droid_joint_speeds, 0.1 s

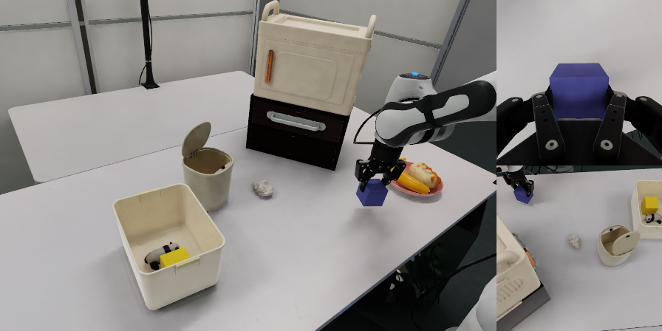R joints 3 -12 -22 -142 -6 131 11, 429 -150 85, 1 0 -100, -43 -90 -1, 58. Camera -14 634 674, 67 -49 -56, -54 -84 9

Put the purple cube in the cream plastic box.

[0.00, 0.00, 0.00, 0.00, 0.00, 0.00, 0.00, 0.79]
